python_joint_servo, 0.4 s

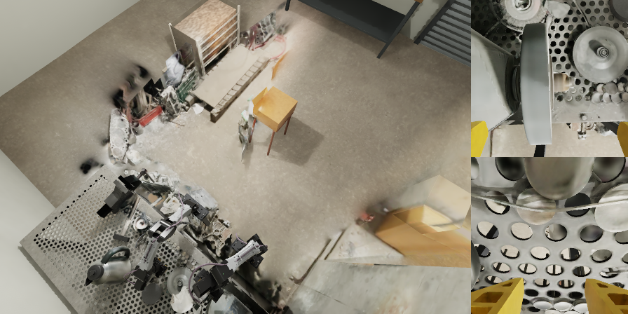R joints 12 131 108 -78 -4 11, 384 -133 42, -21 4 -98, 2 -100 -4, 43. L joints -17 77 98 -84 -6 -13, 273 170 312, 47 -2 -88, -3 -100 0, 94. Camera 78 199 1639, -31 -25 -92, -63 78 0
right.servo_j([0.212, 2.295, 1.877, -1.353, -0.070, 0.189])
right.gripper.move(0.043)
left.servo_j([-0.291, 1.341, 1.702, -1.458, -0.112, -0.220])
left.gripper.move(0.094)

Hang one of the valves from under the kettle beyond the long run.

right.servo_j([0.211, 2.362, 2.001, -1.227, 0.005, 0.170])
right.gripper.move(0.049)
